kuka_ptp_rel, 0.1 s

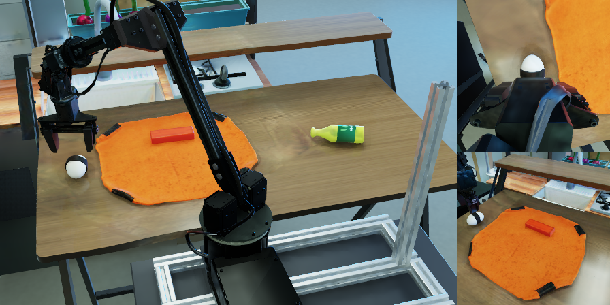R joints 34 29 -3 0 61 47, 328 210 72, -1 -1 -100, -24 -97 1, 56. Camera -570 167 661, 79 -22 -58, -26 -96 0

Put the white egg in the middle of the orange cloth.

PTP_REL {A1 -0.15, A2 0.87, A3 0.42, A4 0.04, A5 -1.56, A6 -0.19}
GRIP(55.9)
